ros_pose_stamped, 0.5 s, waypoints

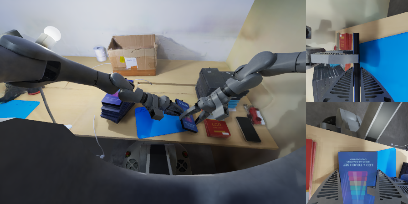R 162 -171 44, -3 52 -85, -5 85 53, 105. L 202 -131 59, 5 -84 -54, -3 54 -84, 18. Base. Head 0 47. Camera -234 26 623, 68 0 -73, 1 -100 0
right_pose: {position: {x: 0.1624, y: -0.1711, z: 0.0444}, orientation: {x: 0.031, y: -0.962, z: -0.273, w: 0.009}}
right_gripper: {position: 0.1049}
left_pose: {position: {x: 0.2021, y: -0.1310, z: 0.0586}, orientation: {x: -0.027, y: 0.877, z: -0.479, w: 0.015}}
left_gripper: {position: 0.0176}
base: {forward: 0.0000, left: 0.0000, turn_left: 0.000}
head: {pan: 0.000, tilt: 0.820}

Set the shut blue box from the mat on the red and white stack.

right_pose: {position: {x: 0.1607, y: -0.1788, z: 0.0533}, orientation: {x: 0.030, y: -0.962, z: -0.272, w: 0.011}}
right_gripper: {position: 0.1200}
left_pose: {position: {x: 0.2021, y: -0.1309, z: 0.0584}, orientation: {x: -0.027, y: 0.877, z: -0.479, w: 0.015}}
left_gripper: {position: 0.0135}
base: {forward: -0.0002, left: -0.0001, turn_left: 0.000}
head: {pan: 0.000, tilt: 0.817}
